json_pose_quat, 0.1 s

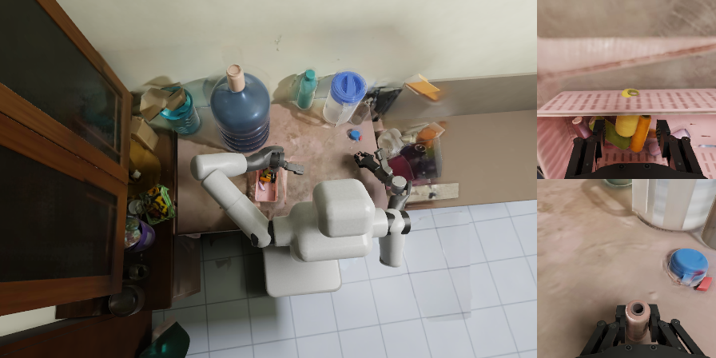R 397 -290 71, 79 45 -41, 50 -87 1, 21. L 322 151 66, 5 0 -100, -98 18 -5, 49. Camera -104 215 1419, 29 -3 -96, -8 -100 0
{"right": {"position": [0.397, -0.290, 0.071], "rotation": [0.136, -0.811, -0.217, -0.526], "gripper": 0.021}, "left": {"position": [0.322, 0.151, 0.066], "rotation": [0.016, -0.641, 0.767, -0.016], "gripper": 0.049}}

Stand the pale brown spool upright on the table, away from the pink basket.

{"right": {"position": [0.397, -0.288, 0.068], "rotation": [0.137, -0.811, -0.216, -0.526], "gripper": 0.010}, "left": {"position": [0.323, 0.150, 0.054], "rotation": [0.017, -0.648, 0.761, -0.017], "gripper": 0.043}}
